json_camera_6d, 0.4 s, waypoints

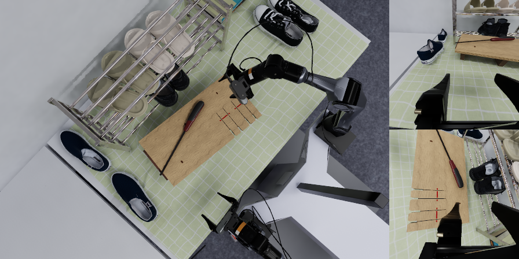R 123 -159 1149, -60 20 78, -58 -78 -25, 71. L 72 305 1205, -74 -50 45, 61 -79 11, 100. Camera 1358, 1 -13 -99
{"right": {"position": [0.123, -0.159, 1.149], "rotation": [-0.555, 0.596, -0.580, -0.579, -0.778, -0.245], "gripper": 0.071}, "left": {"position": [0.072, 0.305, 1.205], "rotation": [-0.304, -0.356, -0.884, 0.605, -0.789, 0.109], "gripper": 0.100}}

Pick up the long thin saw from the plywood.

{"right": {"position": [0.078, -0.130, 1.179], "rotation": [-0.412, 0.706, -0.577, -0.724, -0.638, -0.263], "gripper": 0.070}, "left": {"position": [0.072, 0.305, 1.205], "rotation": [-0.304, -0.356, -0.884, 0.605, -0.789, 0.109], "gripper": 0.100}}
